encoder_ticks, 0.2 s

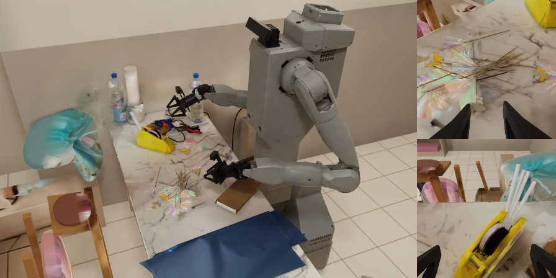R joints 27 -10 -19 133 -14 -40 8, 450 -359 227, 93 -1 -38, -2 -100 0, 89. L joints -23 26 -9 -125 6 31 30, 410 100 133, 59 -65 -48, -74 -67 1, 33. Camera 896 1432 1300, -29 -77 -56, -94 35 0
2353,1936,1831,3557,1884,1588,2141,89,1783,2347,1943,625,2114,2401,2390,33

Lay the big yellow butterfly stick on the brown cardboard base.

2337,1897,1770,3567,1834,1548,2168,89,1912,2418,1816,651,2084,2444,2518,32
